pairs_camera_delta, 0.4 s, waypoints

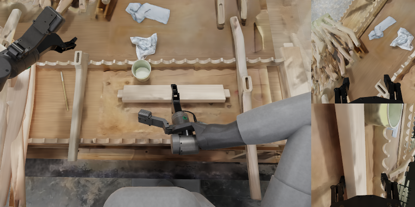R 69 -35 813, -6 -60 80, -4 -80 -60, 71. L -273 -216 608, 26 -62 74, 69 65 31, 72. Camera 824, -5 -28 -96

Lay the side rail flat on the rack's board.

R: position x=+0 y=+6 z=+0 rotation rx=+0.2 ry=+0.2 rz=+0.0 grip=+1 | L: position x=+0 y=+0 z=+0 rotation rx=-0.2 ry=+0.2 rz=+0.3 grip=+1
